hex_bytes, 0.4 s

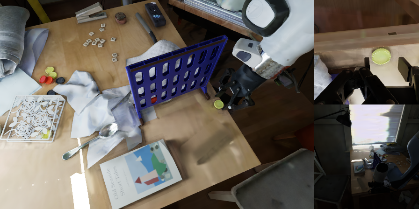R 220 507 279, -29 95 -8, 25 0 -97, 50. Camera 535, 0 88 47, 100 0 0

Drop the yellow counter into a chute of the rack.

8047FC8118008008006E9
